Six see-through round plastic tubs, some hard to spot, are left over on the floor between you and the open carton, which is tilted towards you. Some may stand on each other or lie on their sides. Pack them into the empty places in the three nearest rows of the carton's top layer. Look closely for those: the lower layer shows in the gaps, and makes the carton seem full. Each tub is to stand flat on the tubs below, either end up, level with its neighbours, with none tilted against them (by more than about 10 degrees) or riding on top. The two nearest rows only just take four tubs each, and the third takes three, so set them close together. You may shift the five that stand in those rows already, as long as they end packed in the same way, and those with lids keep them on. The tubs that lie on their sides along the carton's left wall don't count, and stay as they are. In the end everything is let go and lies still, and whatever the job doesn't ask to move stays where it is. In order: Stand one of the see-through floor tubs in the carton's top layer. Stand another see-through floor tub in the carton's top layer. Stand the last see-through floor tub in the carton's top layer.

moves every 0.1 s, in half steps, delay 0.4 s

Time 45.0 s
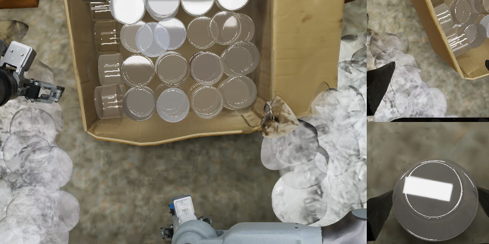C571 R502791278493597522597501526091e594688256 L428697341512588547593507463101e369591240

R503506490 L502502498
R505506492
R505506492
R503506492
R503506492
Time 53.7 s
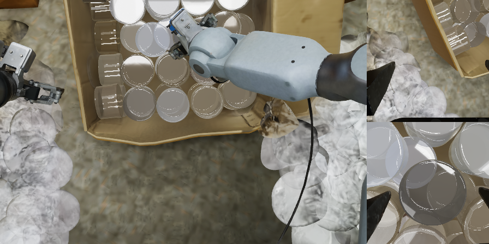C571 R504736396484576562573467560101e582629305 L428697340513588546593506463101e370589240

R501468430
R505468429
R505466429
R505466431
R505466431
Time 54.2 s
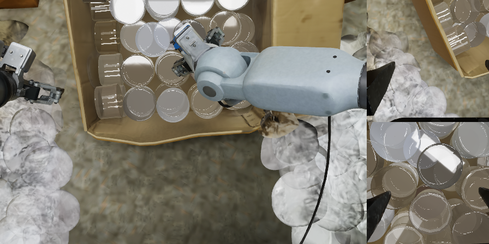C571 R506725377484576562573467560101e594622302 L428697340513588546593506463101e370589240

R507468429e523474486
R505468429e521472488
R507468431
R507468431
R507470431
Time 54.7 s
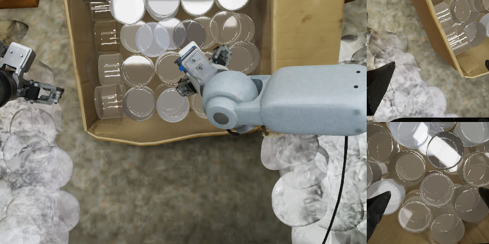C571 R508717361483577562573467560101e602618298 L428697340513588546593506463101e370589240

R507470431
R505472435
R504476446
R503480456
R504482466
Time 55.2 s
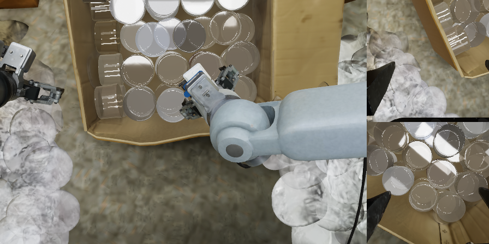C571 R511710345484577562573467560101e607614294 L428697340513588546593506463101e370589240

R502484472
R503486480
R501488484
R501490486
R501492488e496484502
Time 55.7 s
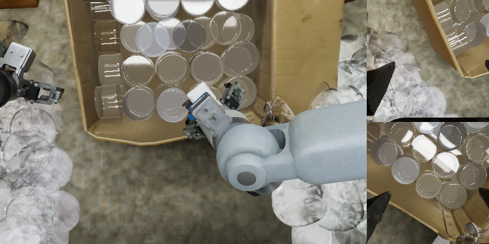C571 R512705334483577562573467560101e610613292 L428697340513588546593506463101e370589240

R501492490e496484502
R501494488
R501494488
R501496490
R500498496
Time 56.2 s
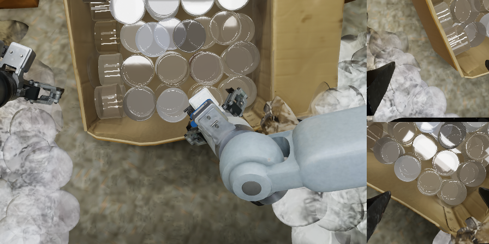C571 R513703331483577562573468560101e610611292 L428697340513588546593506463101e370589240

hold
hold
hold
hold
hold
